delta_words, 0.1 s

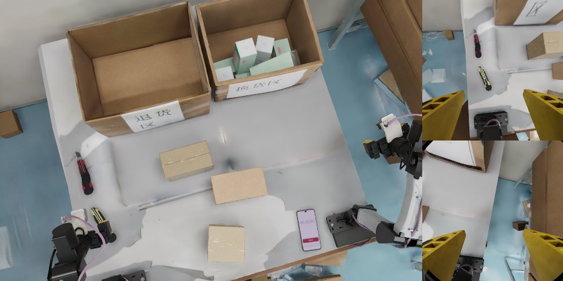R 579 1242 256, -15 85 51, 89 -12 45, 94. L -403 1265 -46, -4 87 49, 98 -7 21, 94. Camera 1568, 0 98 19, 100 0 0

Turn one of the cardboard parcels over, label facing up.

R left 34 up 6 near 16 tipaway 5 ccw 4 tipright 4 L right 33 down 3 near 6 tipaway 5 tipright 4
